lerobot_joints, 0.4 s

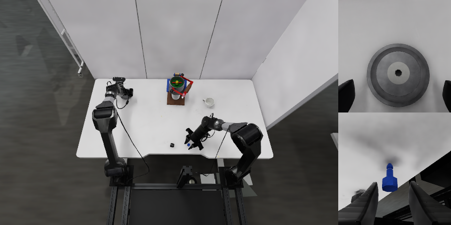R joints 33 105 -45 43 47 57, 168 -71 39, -28 42 -87, -85 -53 2, 34. L joints 7 125 -90 -12 29 19, 530 363 56, 50 -2 -86, -5 -100 0, 99. Camera -151 46 1043, 47 0 -88, 2 -100 1
{"right_j1.pos": 33.1, "right_j2.pos": 105.2, "right_j3.pos": -45.4, "right_j4.pos": 43.5, "right_j5.pos": 47.3, "right_j6.pos": 56.6, "right_grip.pos": 34, "left_j1.pos": 7.1, "left_j2.pos": 124.7, "left_j3.pos": -89.5, "left_j4.pos": -11.7, "left_j5.pos": 28.7, "left_j6.pos": 19.4, "left_grip.pos": 99}

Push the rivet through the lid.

{"right_j1.pos": 32.8, "right_j2.pos": 105.1, "right_j3.pos": -45.4, "right_j4.pos": 43.5, "right_j5.pos": 46.5, "right_j6.pos": 56.5, "right_grip.pos": 35, "left_j1.pos": 7.1, "left_j2.pos": 124.7, "left_j3.pos": -89.5, "left_j4.pos": -11.7, "left_j5.pos": 28.7, "left_j6.pos": 19.4, "left_grip.pos": 100}
